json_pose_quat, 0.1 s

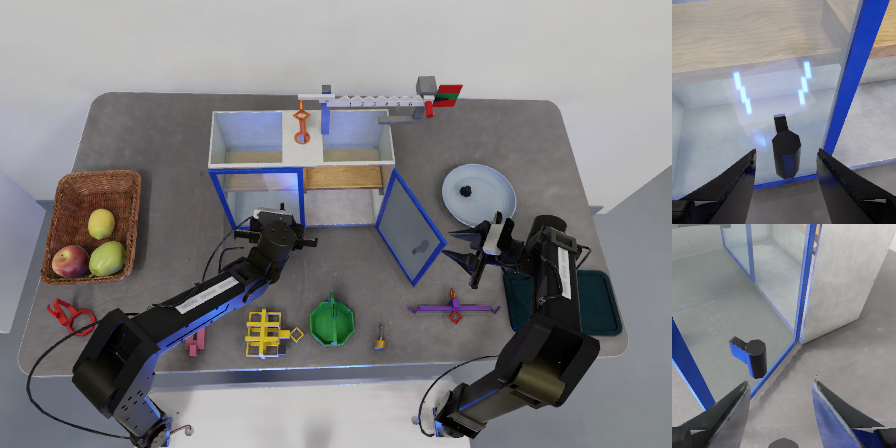R 343 -317 166, 42 75 -51, 88 -48 2, 40. L 419 47 141, 84 -12 -52, -14 -99 -1, 38. Camera 7 -18 1002, 42 -6 -91, -3 -100 5
{"right": {"position": [0.343, -0.317, 0.166], "rotation": [0.247, -0.745, -0.448, -0.428], "gripper": 0.040}, "left": {"position": [0.419, 0.047, 0.141], "rotation": [0.029, 0.870, -0.066, 0.488], "gripper": 0.038}}

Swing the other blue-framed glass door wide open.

{"right": {"position": [0.341, -0.314, 0.167], "rotation": [0.259, -0.747, -0.437, -0.429], "gripper": 0.041}, "left": {"position": [0.426, 0.045, 0.138], "rotation": [0.032, 0.868, -0.070, 0.490]}}
